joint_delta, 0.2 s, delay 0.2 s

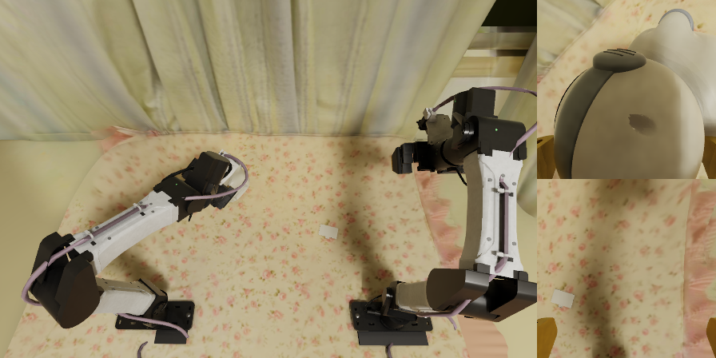R joints -12 77 97 -83 -6 -12, 279 -349 297, 47 2 -88, 3 -100 -1, 94. L joints -36 75 55 -30 -26 14, 326 169 164, 73 3 -68, -42 -77 -49, 87. Camera -169 -1 877, 57 1 -82, 1 -100 -1

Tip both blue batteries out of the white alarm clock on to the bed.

L470468529432533233460
